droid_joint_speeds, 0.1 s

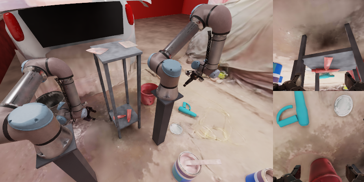R joints -4 -39 115 -148 -73 -111, 182 -809 431, 32 27 -91, -29 94 18, 88. L joints 71 -4 106 -191 -143 92, 391 130 300, -27 -75 -60, 94 -34 0, 87. Camera -452 149 1213, 67 -38 -64, -50 -86 -2

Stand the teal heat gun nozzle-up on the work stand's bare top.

[-0.04, 0.60, -0.62, 0.01, -0.23, -0.15, 0.00, 0.00, 0.00, 0.00, 0.00, 0.00, 0.00, 0.00]
